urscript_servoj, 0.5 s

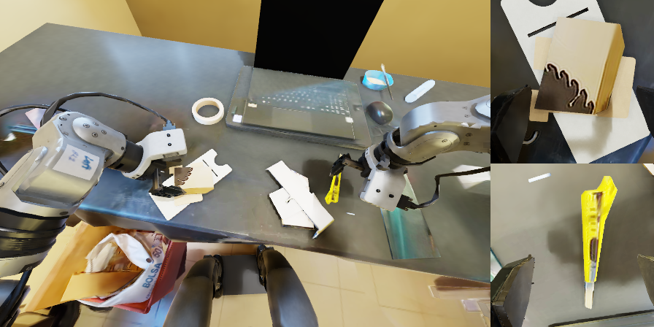R joints -65 -60 69 45 -33 -62 48, 270 -266 52, -5 0 -100, 45 89 -3, 79. L joints -38 41 -23 2 19 43 -79, 292 130 50, 8 -43 -90, -96 -28 5, 80. Camera 153 3 381, 45 -6 -89, -4 -100 5
servoj([-1.1409, -1.0421, 1.2075, 0.7935, -0.5782, -1.0838, 0.8371]) # right
rq_move(3) # right
servoj([-0.6605, 0.7234, -0.3935, 0.0345, 0.3386, 0.7466, -1.3825]) # left
rq_move(0) # left

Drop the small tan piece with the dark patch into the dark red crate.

servoj([-1.1758, -1.0732, 1.1908, 0.7739, -0.5263, -1.0886, 0.8824]) # right
rq_move(1) # right
servoj([-0.7987, 0.7533, -0.5861, 0.1415, 0.2721, 0.6297, -1.3546]) # left
